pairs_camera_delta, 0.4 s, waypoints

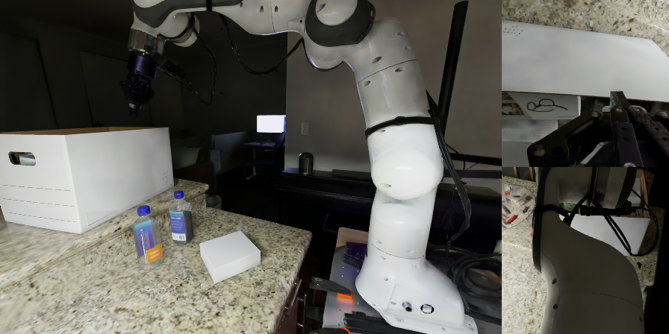R -356 -165 616, -31 93 21, -13 18 -97, 0. Camera 407, -2 -97 -24

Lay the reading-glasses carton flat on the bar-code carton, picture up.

position x=-57 y=+14 z=+15 rotation rx=+0.6 ry=-1.8 rz=+1.8 grip=-1
